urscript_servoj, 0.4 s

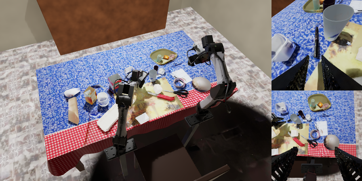R joints -14 76 100 -85 -7 -12, 271 -355 324, 48 1 -88, 0 -100 -1, 94. L joints -34 127 82 4 9 21, 465 -37 56, 53 -55 -64, -81 -56 -18, 34. Camera -420 383 1233, 55 -23 -80, -39 -92 0
servoj([-0.2455, 1.3339, 1.7382, -1.4858, -0.1172, -0.2177]) # right
rq_move(1) # right
servoj([-0.5942, 2.2131, 1.4379, 0.0739, 0.1515, 0.3732]) # left
rq_move(163) # left

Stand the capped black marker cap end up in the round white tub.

rq_move(0) # right
servoj([-0.5968, 2.3566, 1.5378, 0.1341, 0.1765, 0.3943]) # left
